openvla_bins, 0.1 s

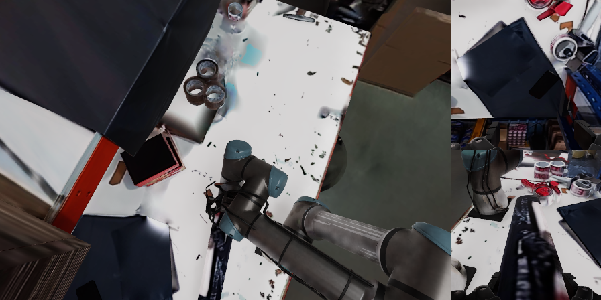R -4 257 839, -14 84 52, -98 -19 5, 75. L -294 527 540, -44 3 90, -40 89 -23, 87. Camera 1079, 0 -24 -97

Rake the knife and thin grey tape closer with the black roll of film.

128 128 128 128 128 128 101 128 128 128 128 128 128 254
